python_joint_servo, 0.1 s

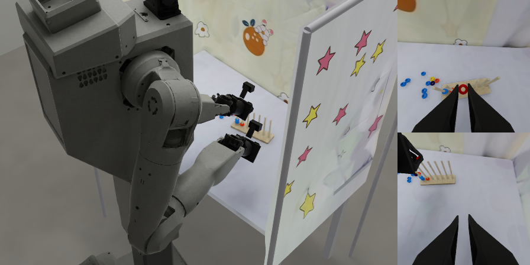R joints 20 -6 23 109 0 -41 -4, 437 -15 148, 69 26 -67, 35 -94 -1, 19. L joints -7 9 -16 -95 27 27 -35, 567 189 135, 78 20 -59, 25 -97 0, 18. Torso joints -135. Base. Camera -471 -1095 1563, 38 62 -69, 85 -53 0
right.servo_j([0.345, -0.098, 0.395, 1.908, 0.003, -0.715, -0.062])
right.gripper.move(0.019)
left.servo_j([-0.120, 0.164, -0.283, -1.666, 0.472, 0.467, -0.617])
left.gripper.move(0.018)
torso.move(-0.135)
base.move(0.000, 0.000, 0.000)

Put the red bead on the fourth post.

right.gripper.move(0.020)
left.servo_j([-0.113, 0.162, -0.285, -1.653, 0.471, 0.464, -0.617])
left.gripper.move(0.015)
